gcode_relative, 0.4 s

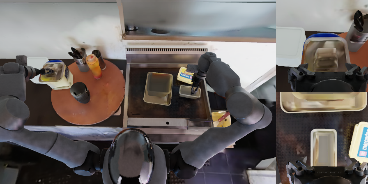R 470 -364 201, 0 1 -100, 98 -17 0, 94. L 542 612 283, 56 4 -83, 7 -100 0, 94. Camera -24 -28 1182, 43 3 -90, 2 -100 -2

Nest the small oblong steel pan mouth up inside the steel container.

T1 G91 G1 X-2.0 Y-4.2 Z-33.4 A-0.6 B-0.3 C0.0 S93.2
T2 G91 G1 X0.0 Y0.3 Z-0.5 A0.0 B0.0 C0.0 S94.0
